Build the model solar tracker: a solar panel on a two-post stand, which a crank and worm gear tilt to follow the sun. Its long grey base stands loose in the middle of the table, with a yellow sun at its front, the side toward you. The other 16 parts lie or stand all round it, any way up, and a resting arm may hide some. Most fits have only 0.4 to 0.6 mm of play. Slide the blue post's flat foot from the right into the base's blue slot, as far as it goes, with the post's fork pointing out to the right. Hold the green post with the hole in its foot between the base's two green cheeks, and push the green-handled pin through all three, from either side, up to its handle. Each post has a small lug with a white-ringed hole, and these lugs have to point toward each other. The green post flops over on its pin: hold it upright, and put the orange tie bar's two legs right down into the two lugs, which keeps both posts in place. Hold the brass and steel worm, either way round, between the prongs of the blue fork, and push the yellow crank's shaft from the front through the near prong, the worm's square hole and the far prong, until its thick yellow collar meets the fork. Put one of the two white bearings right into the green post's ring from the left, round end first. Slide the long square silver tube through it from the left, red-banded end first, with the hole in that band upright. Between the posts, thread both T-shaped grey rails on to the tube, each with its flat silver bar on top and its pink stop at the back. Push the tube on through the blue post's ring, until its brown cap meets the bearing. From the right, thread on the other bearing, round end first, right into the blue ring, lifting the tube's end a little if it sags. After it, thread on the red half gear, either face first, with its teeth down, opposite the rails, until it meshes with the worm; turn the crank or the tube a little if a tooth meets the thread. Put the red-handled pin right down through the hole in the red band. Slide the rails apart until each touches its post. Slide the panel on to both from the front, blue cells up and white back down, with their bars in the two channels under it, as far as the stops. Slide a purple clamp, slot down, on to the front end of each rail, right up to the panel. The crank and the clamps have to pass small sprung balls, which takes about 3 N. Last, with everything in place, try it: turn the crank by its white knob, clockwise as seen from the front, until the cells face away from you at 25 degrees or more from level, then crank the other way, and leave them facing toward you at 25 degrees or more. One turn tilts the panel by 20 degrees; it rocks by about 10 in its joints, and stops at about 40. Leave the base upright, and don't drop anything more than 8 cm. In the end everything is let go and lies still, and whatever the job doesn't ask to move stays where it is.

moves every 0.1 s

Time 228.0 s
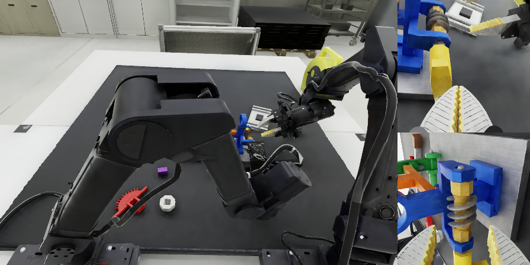C541 R554609380413550501549587498034 L549611353523528593594469486000

L493515509503499507500
L492516509502499508500
L493515508501499507500
L494515506501499507500
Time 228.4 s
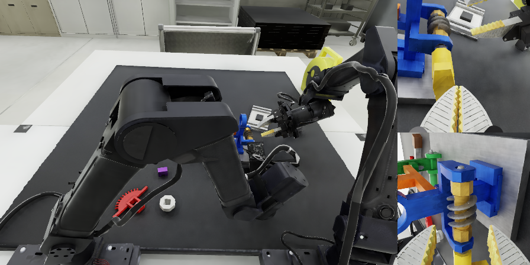C541 R554609380413550501549587498034 L549611354522527594595471486000

L495515505500499506500
L495514505500499506500
L495513505500499505500
L496511504500499504500
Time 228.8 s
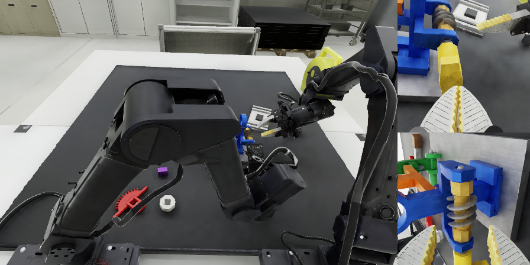C541 R554609380413550501549587498034 L548614355520527594596475486000

L498506503
L500501502
hold
hold
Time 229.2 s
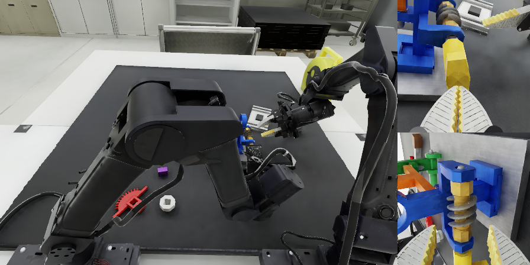C541 R554609380413550501549587498034 L547615355520528594596477487000

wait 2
L501499502
L500499504
L500499506
L500499507500499500500
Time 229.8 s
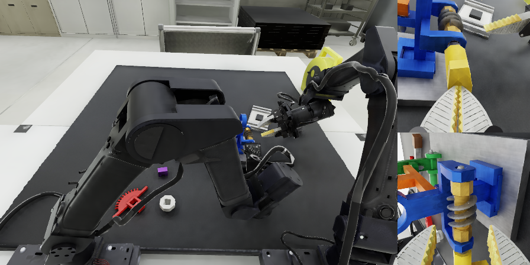C541 R554609380413550501549587498034 L547614357519527594596476488000

L500499506
L500498508500499500500
L500498510
L499497512501498499500
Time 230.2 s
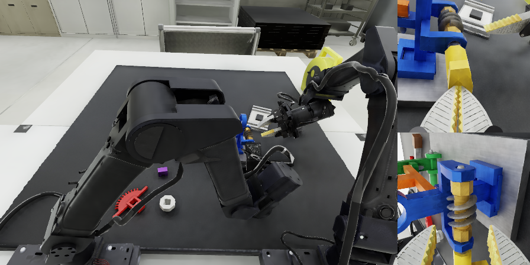C541 R554609380413550501549587498034 L547614357519527594596477487000

L499497514
L498497516501497499500
L497497515500497499500
L497497515500497499500
